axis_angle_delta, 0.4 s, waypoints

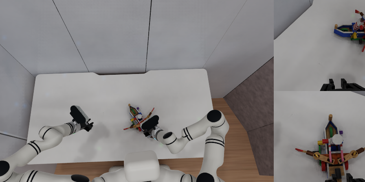R 281 -49 119, 34 24 -91, 56 -83 -1, 25. L 316 276 187, 34 -30 -89, -78 -63 -9, 21. Camera 68 22 1350, 34 -1 -94, -3 -100 0

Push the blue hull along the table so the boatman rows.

right position: 0.3 -0.1 3.2; rotation: -0.09 -0.98 0.15 0.5; gripper: 2.6
left position: 0.0 0.0 0.0; rotation: -0.47 0.75 0.46 0.1
